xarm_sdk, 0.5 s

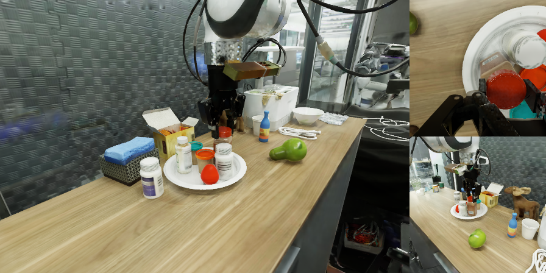R 619 24 102, 0 0 -100, 17 99 0, 44. Camera 299 432 298, 64 -68 -37, -73 -68 -3
arm.set_servo_cartesian([618.7, 24.0, 102.0, 179.8, -0.2, 170.2])
arm.set_gripper_position(450)

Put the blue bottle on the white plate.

arm.set_servo_cartesian([622.9, 19.1, 117.6, 180.2, -0.4, 170.8])
arm.set_gripper_position(600)
